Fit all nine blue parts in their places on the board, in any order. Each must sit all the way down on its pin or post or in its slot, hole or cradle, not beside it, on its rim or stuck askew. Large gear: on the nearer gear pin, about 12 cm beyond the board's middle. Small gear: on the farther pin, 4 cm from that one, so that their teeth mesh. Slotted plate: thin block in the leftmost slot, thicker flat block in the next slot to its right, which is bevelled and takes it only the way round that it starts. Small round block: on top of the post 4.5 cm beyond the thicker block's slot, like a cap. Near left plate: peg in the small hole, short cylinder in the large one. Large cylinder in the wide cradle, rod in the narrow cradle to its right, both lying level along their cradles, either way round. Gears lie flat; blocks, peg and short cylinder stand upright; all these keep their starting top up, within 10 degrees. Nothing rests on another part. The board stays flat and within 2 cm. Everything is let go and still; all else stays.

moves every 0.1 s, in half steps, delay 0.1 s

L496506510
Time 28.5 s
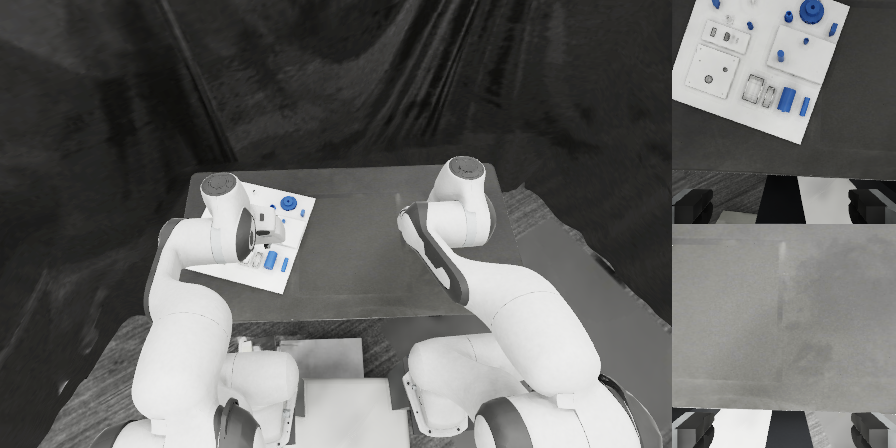C562 R564722363498600501600501506078e574639246 L442725353501600498600500508078e449638240

L492512520500502500500
L484524536500504500500
L478534552500508500500
L468548568498510500500
L461556580496512500500
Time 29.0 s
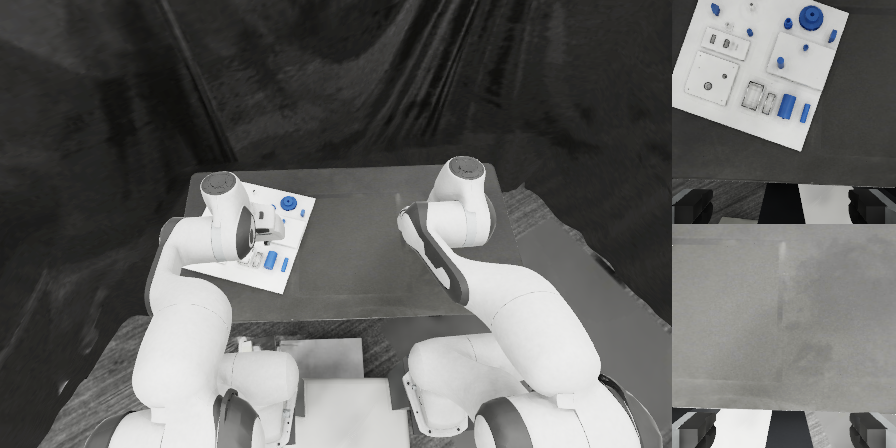C562 R564722363498600501600501506078e574639246 L440727358501600500600499507078e449636246

L466550570496510502500
L464554574494512502500
L464556578496512502500
L459560584496514502500
L466550568496512502500
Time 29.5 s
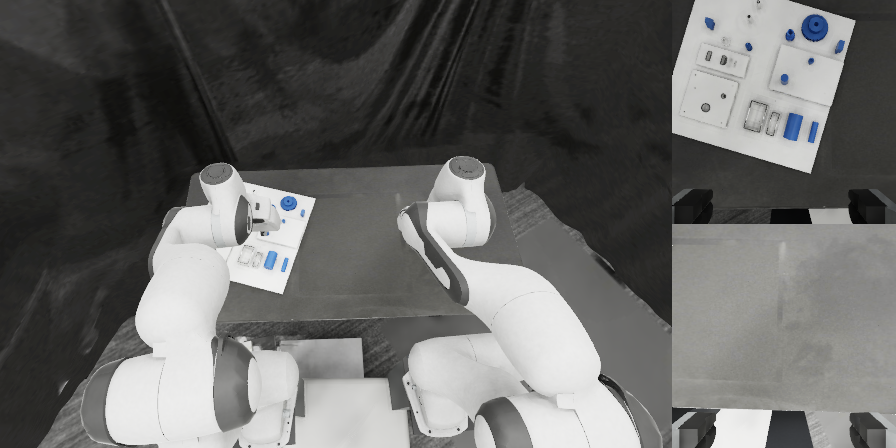C562 R564722363498600501600501506078e574639246 L435736371501600500600499501078e447632264

L466554570496512502500
L464556574498512502500
L461560580498514502500
L468552566498510502500
L468556568498512502500
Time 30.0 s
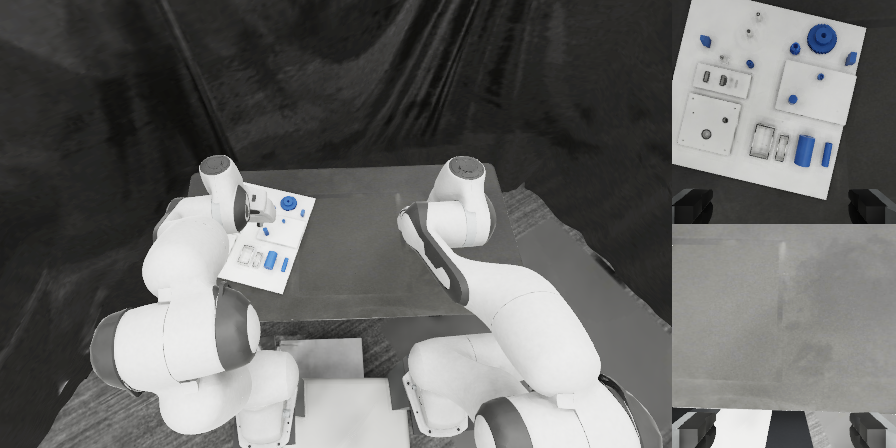C562 R564722363498600501600501506078e574639246 L430744381501600500600499496078e445633280

L466560572498512502500
L464566578498514502500
L470556564498510500500
L470562566498510500500
L470566570498512500500
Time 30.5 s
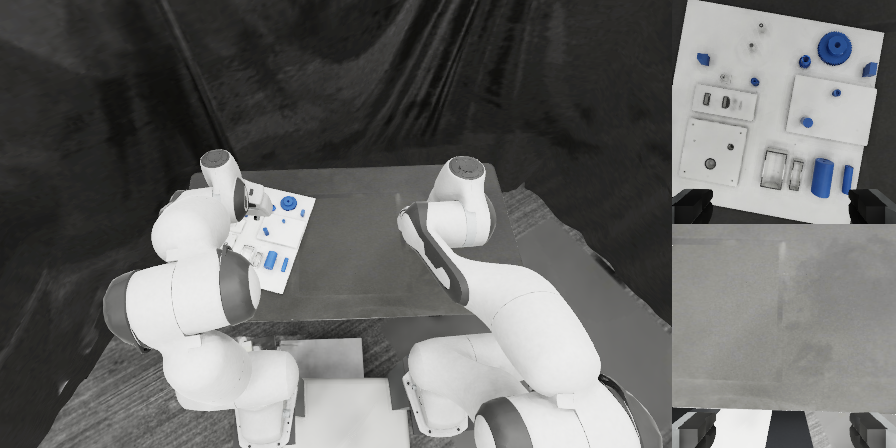C562 R564722363498600501600501506078e574639246 L425753393499600499600500490078e443636296

L468572576500512498500
L474560562500510498500
L474566562500510498500
L474572564500510498500
L472578570500512498500
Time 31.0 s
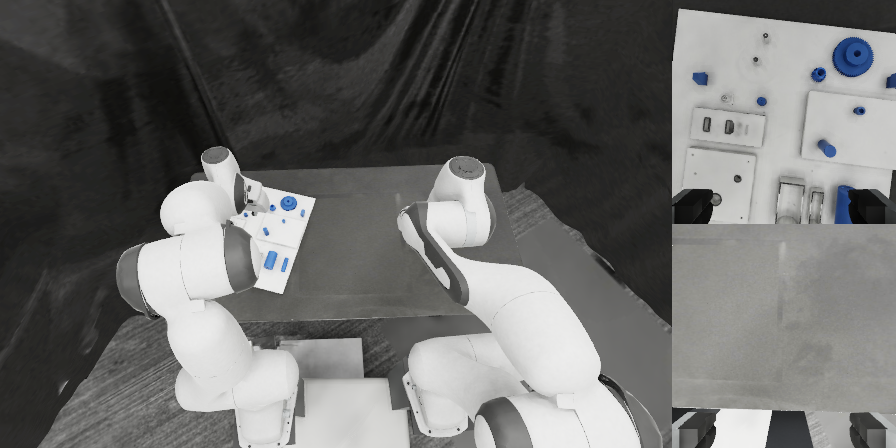C562 R564722363498600501600501506078e574639246 L420763403499600500599501484078e440642309

L478566558500510498500
L480574558500510498500
L482578556500510498500
L482580556500510496500
L486570548500508496500
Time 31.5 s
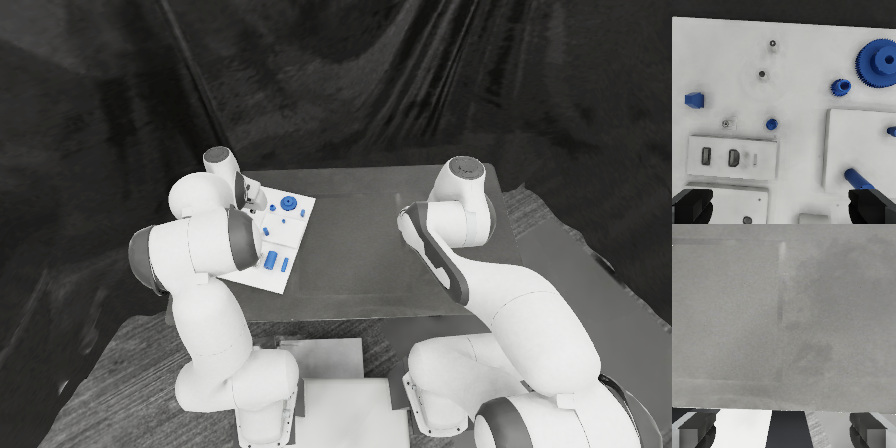C562 R564722363498600501600501506078e574639246 L416774411499600499598501479078e438650320

L490566540502508496500
L494558532502506496500
L496552526502506496500
L498546522502506496500
L498540520502506498500
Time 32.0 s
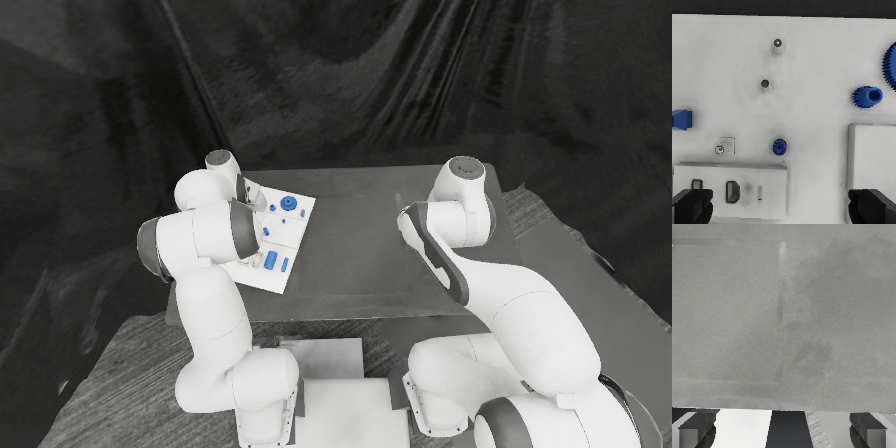C562 R564722363498600501600501506078e574639246 L415782415499600499597501477078e437656327

L498534516
L500532514
L500532512
L500532512500504496500
L500530510
